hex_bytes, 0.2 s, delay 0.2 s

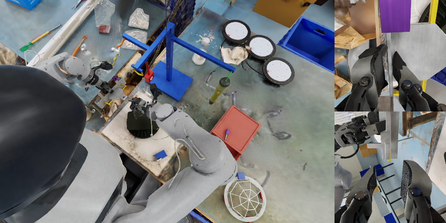R -187 802 314, -76 44 48, 31 89 -33, 32. L -320 859 400, 44 89 -10, 77 -44 -47, 5. Camera 992, 0 95 31, 100 0 0

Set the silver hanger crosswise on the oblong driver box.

800800800800800800BD57FE8037F6800800800FFF
